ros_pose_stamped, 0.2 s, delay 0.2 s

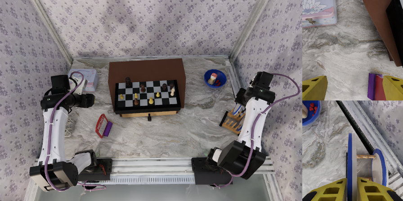R 256 -448 226, 42 -25 -87, -55 -83 -2, 8. L 275 322 235, 56 -9 -82, -15 -99 0, 59. Camera -171 -6 974, 50 1 -86, -1 -100 -1
right_pose: {position: {x: 0.2562, y: -0.4480, z: 0.2259}, orientation: {x: 0.925, y: -0.281, z: 0.246, w: 0.062}}
right_gripper: {position: 0.0079}
left_pose: {position: {x: 0.2749, y: 0.3221, z: 0.2348}, orientation: {x: 0.952, y: -0.071, z: 0.298, w: 0.025}}
left_gripper: {position: 0.0595}

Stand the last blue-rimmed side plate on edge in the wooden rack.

right_pose: {position: {x: 0.2421, y: -0.4481, z: 0.2220}, orientation: {x: 0.927, y: -0.288, z: 0.229, w: 0.069}}
right_gripper: {position: 0.0000}
left_pose: {position: {x: 0.2747, y: 0.3220, z: 0.2345}, orientation: {x: 0.952, y: -0.071, z: 0.298, w: 0.025}}
left_gripper: {position: 0.0600}
